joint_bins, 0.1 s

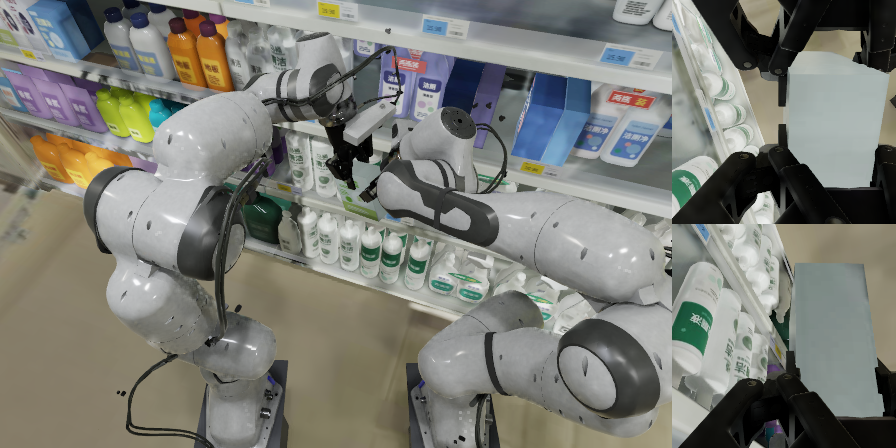R joints 35 -43 -14 -160 9 144 -36, 378 -59 764, 31 40 -86, -78 63 1, 49. L joints -17 -9 -8 -121 -22 105 -70, 404 -28 776, -22 -27 -94, -78 63 0, 49. Camera -319 -20 1559, 60 4 -80, 3 -100 -3

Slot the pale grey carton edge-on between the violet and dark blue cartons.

126 121 127 126 126 123 128 28 129 129 130 134 129 122 130 253
